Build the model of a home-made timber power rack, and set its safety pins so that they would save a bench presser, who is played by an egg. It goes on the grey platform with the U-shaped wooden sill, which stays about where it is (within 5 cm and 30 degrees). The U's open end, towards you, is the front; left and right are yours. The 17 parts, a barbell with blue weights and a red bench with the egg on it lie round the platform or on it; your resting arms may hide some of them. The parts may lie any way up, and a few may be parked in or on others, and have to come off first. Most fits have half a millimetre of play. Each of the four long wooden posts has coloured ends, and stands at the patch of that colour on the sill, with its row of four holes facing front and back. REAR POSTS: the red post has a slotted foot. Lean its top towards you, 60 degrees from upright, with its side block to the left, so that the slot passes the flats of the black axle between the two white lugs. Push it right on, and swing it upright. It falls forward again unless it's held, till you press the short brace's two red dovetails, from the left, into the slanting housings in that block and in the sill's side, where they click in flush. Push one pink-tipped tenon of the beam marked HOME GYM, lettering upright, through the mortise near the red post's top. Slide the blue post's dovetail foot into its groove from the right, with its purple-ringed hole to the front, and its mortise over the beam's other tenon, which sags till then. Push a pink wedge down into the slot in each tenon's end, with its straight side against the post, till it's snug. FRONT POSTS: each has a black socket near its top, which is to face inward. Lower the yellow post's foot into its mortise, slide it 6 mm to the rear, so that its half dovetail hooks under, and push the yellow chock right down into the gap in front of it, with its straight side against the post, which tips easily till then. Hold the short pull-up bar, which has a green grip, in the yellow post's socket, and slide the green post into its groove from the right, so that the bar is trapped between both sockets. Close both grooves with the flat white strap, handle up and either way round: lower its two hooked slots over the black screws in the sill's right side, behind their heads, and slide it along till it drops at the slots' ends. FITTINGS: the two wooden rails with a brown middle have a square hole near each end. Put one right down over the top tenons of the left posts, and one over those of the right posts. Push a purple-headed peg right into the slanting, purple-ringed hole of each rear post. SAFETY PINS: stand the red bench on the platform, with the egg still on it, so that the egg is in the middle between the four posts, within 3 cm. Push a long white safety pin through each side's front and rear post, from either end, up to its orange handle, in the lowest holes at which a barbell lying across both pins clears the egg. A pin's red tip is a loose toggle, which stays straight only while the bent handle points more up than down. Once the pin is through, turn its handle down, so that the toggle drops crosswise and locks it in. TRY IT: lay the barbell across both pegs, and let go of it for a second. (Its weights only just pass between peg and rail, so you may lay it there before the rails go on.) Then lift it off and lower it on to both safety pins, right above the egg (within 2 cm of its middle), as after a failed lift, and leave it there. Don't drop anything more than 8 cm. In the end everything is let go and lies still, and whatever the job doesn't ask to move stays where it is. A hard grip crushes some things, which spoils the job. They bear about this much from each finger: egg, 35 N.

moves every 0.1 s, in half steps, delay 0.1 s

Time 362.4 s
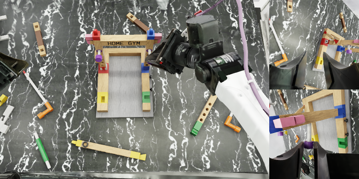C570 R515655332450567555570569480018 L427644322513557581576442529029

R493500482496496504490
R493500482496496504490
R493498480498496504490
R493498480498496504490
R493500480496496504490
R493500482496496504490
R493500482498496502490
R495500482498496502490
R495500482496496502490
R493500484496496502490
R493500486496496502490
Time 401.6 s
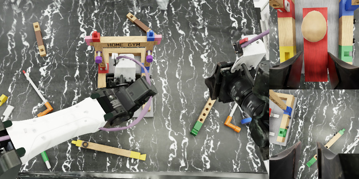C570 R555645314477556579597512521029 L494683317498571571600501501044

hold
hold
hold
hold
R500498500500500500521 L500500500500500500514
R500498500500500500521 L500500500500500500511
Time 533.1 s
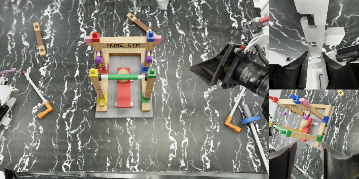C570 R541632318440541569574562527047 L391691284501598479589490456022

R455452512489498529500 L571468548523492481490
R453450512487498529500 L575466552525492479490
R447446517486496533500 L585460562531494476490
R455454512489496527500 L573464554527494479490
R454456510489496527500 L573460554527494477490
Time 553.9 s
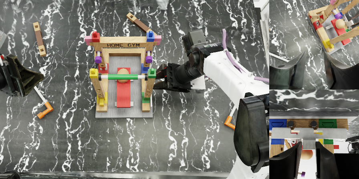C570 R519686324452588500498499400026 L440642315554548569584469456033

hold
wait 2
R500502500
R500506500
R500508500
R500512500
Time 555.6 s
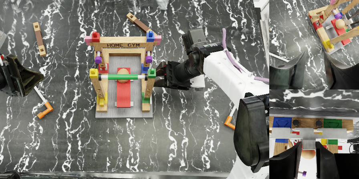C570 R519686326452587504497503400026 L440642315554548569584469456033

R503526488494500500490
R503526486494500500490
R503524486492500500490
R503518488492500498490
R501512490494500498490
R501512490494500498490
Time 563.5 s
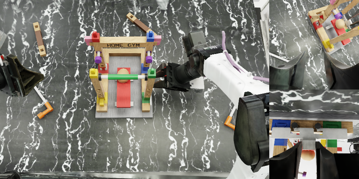C570 R518687325450586503497502400025 L440642315554548569584469456033

R496494494
R496498494
R496500492
R495500490
R495500488
R497502486
R497502484
R497502482
R499504488
R500504492
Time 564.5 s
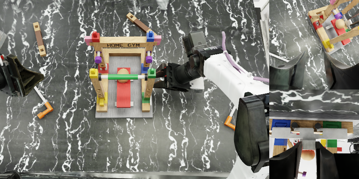C570 R518687325450586504497503400025 L440642315554548569584469456033

R500508492
R502514492
R502514492
R502514492496500496490
R501514490494500496490
R501514490494500496490
R501514490494500496490
R501514490496500496490
R501514490496500496490
R501514490496500496490
R501514490494500496490
R501514490494500496490
R501514490494500496490
R501514490496500496490
R501514490496500496490
R502504492
R500494494498500498490
R500482492496498496490
R497472490496498496490
R495472490496498496490
R498468500
R498472502
R498478502
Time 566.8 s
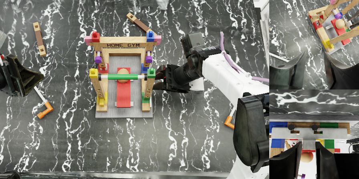C570 R518688324452588502497500400025 L440642315554548569584469456033

R498478502
R498478502
R498478502
R498478502
R498478502
R498478502
R498478502
R498480502
R498480502
R498482502
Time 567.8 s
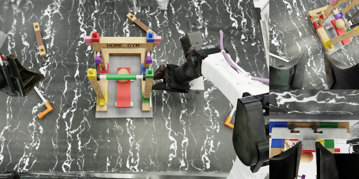C570 R518688323453588501497499400025 L440642315554548569584469456033

R498482502
R496484502504498506490
R496486502504498506490
R494488504504498506490
R494490508506498506490
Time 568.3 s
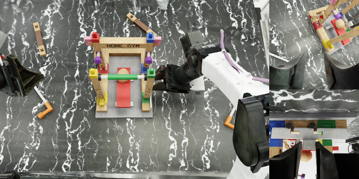C570 R518687321453588497498496400025 L440642315554548569584469456033

R495494514508500504490
R495494516510500503490
R495494516510500503490
R495494514508500504490
R495496514508500504490
R497498510506500502490
R496500508
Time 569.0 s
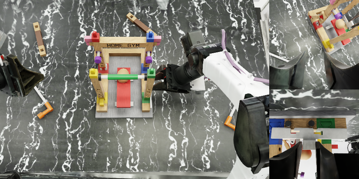C570 R518686323452588500497498400025 L440642315554548569584469456033

R498500504
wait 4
R502502504502500502490
R504500508502502504490
R504500508
R504502502
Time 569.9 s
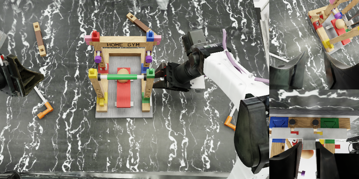C570 R518685325451587503497502400026 L440642315554548569584469456033

R502502496
R502504494
R502504494
R502504494
R502504494
R500504494
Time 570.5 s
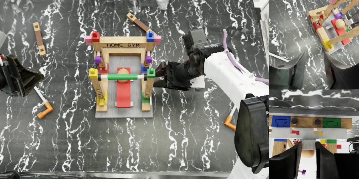C570 R518685325450587503497502400026 L440642315554548569584469456033

R500504494
R500504494
R500504494
R500504494
R500502494
R500504494
R502504494
R502504494
R502502494
R502502496
R502502496
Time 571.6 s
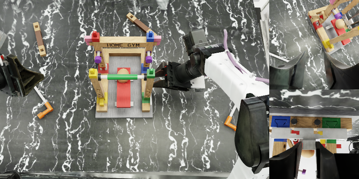C570 R519686325450586503497501400026 L440642315554548569584469456033

R502502496
R502506496
R500508494
R500512496
R500514498
R500516500
R500520500
R500520502
R500518502
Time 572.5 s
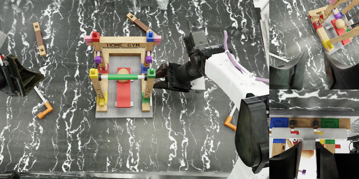C570 R519686324449586502496500400026 L440642315554548569584469456033

R500520504
R502520504500498496490
R502520504
R502520504
R502520504
R502520504
R502520504
R502520504
R502520506
R502516506
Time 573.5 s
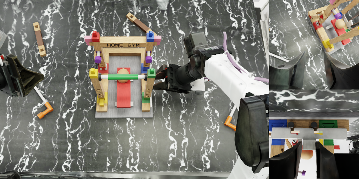C570 R519688323449586501497499400026 L440642315554548569584469456033

R502512506
R504508504
R504506502
R504504502
R504504502
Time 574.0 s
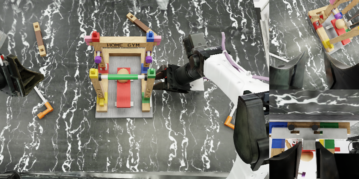C570 R519689324449586501497499400026 L440642315554548569584469456033

hold
R502496500
R502496500
R502494500
R502494502
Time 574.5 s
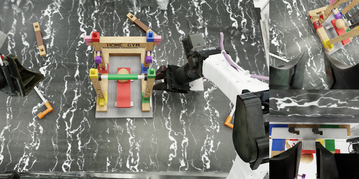C570 R519690324450586501497500400025 L440642315554548569584469456033

R502494502
R502500502
R504506500
R504512500500502500490
R504512498
R504512496
R504512496
R504512496
R504512496
R504512496
R504512496
R502510496
R502508494
R502506494
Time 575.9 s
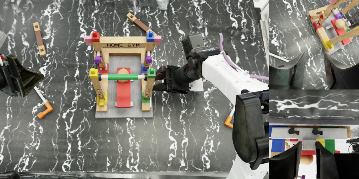C570 R519691324450586502497500400025 L440642315554548569584469456033

R502504494
R502504496
R502504494
R502504494
R502504496
R500504494
R500504496
R500504496
R502504496
R502502498
hold
R502502508500502496490
R505502514
R505502518
R503502518506502496490
R501502516510500495490
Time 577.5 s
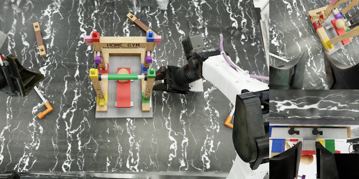C570 R519691324449586501497500400025 L440642315554548569584469456033

R501502518512500495490
R503504516510502495490
R507504520504502494490
R507504522500502494490
R507504524500502494490
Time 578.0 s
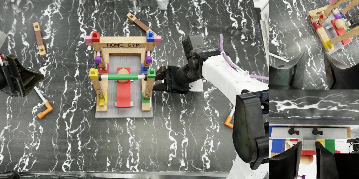C570 R519691324449586502497500400025 L440642315554548569584469456033

R505502524
R503504522506502496490
R501504520512500495490
R501504522512500495490
R503504524512502495490
R505504526510502495490
R508504530508502496490
R505504528508502496490
R505504528508502496490
R505504528508502496490
R503504528508502496490
R503504528508502496490
R503504528508502496490
R505504526508502496490
R503504526508502496490
R503504526508502496490
R503504526508502496490
R503504526508502496490
R505504526508502496490
R505504526508502496490
R505502526506502496490
R505502526504502496490
R503502524510502495490
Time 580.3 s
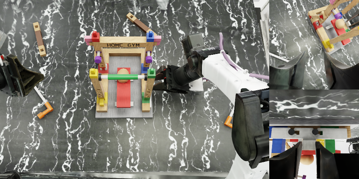C570 R518691324450586500497498400025 L440642315554548569584469456033

R501502522518502495490
R501502522518502495490
R501502524518502495490
R507502528508504496490
R508502530502504496490
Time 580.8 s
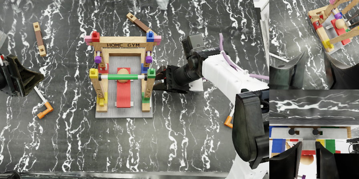C570 R518691324449586501497500400025 L440642315554548569584469456033

R508502530502504496490
R505502528
R503502526510502495490
R501502524518502495490
R501502524518502495490
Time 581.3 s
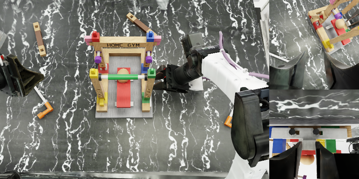C570 R518691324450586500497498400025 L440642315554548569584469456033

R503502526518502495490
R508502530512504495490
R508502532508504496490
R508502530508504496490
R506502530508502496490
R506502530510502495490
R506500530510502495490
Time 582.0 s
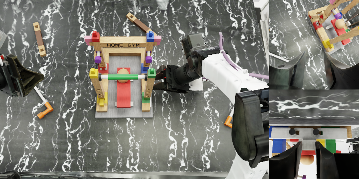C570 R518691324449586501497499400025 L440642315554548569584469456033

R505502528510502495490
R505502528510502495490
R505502528510502495490
R505502528510502495490
R505502528510502495490
R505502528510502495490
R505502528510502495490
R505502528510502495490
R505502528510502495490
R505502528506502496490
R505502526500504496490
R503502524510502495490
R501502520520502495490
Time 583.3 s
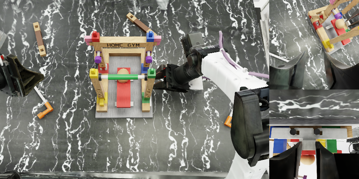C570 R518691325450586499498498400025 L440642315554548569584469456033

R501502520520502497490
R503502522520504497490
R507500526508504496490
R507502528498504496490
R505502526
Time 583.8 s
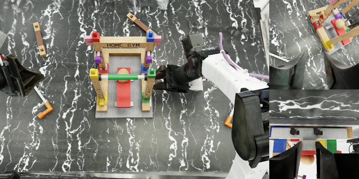C570 R518691325449586501498500400025 L440642315554548569584469456033

R505500526
R503502520512504495490
R501500520522504497490
R503502520522504497490
R503500522520504497490
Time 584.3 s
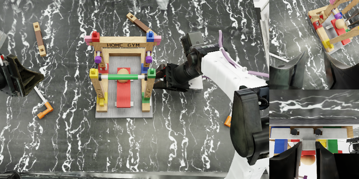C570 R518691325449586501498500400026 L440642315554548569584469456033

R507500526510504495490
R507500526506504496490
R505500526506504496490
R505500526506502496490
R505500526506502496490
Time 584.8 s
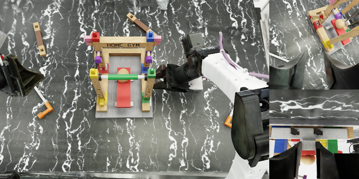C570 R518691325449586501497500400026 L440642315554548569584469456033

R505500526508502496490
R505500524508504496490
R505500524508504496490
R505500524508504496490
R505500524508504496490
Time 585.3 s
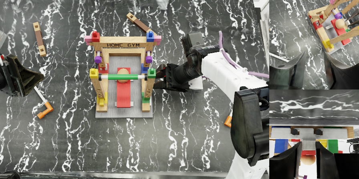C570 R518691326450586501497500400026 L440642315554548569584469456033

R505500522508502496490
R505500518508502498490
R505500516508502498490
R505496512506502498490
R505496512506502498490
